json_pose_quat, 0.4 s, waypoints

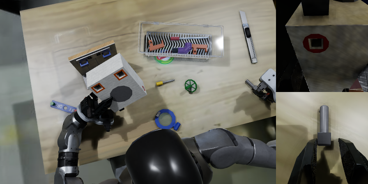R 57 -427 12, 45 14 -88, 28 -96 -1, 27. L 254 32 166, 16 -86 49, 80 -18 -57, 60. Camera 100 19 931, 15 -8 -99, -46 -89 0
{"right": {"position": [0.057, -0.427, 0.012], "rotation": [0.037, -0.960, -0.136, -0.240], "gripper": 0.027}, "left": {"position": [0.254, 0.032, 0.166], "rotation": [0.427, 0.166, 0.477, -0.750], "gripper": 0.060}}

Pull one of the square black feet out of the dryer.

{"right": {"position": [0.039, -0.436, 0.041], "rotation": [0.032, -0.967, -0.125, -0.218], "gripper": 0.028}, "left": {"gripper": 0.019}}
